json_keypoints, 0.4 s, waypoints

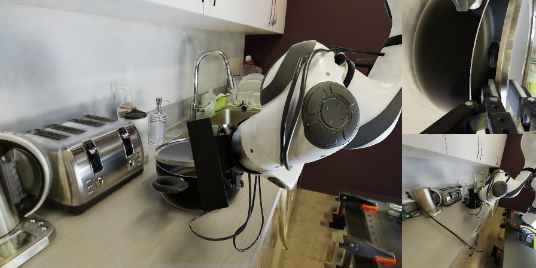R 502 145 146, 57 -62 -53, 37 -38 85, 14. Camera 327 646 396, 38 -87 -33, -92 -40 0
{"arm": {"points": [432.6, 219.6, 210.0, 495.2, 151.7, 131.6, 507.8, 138.6, 160.3]}}

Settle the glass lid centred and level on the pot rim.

{"arm": {"points": [430.4, 226.1, 193.6, 497.0, 151.8, 126.1, 503.4, 144.5, 143.6]}}
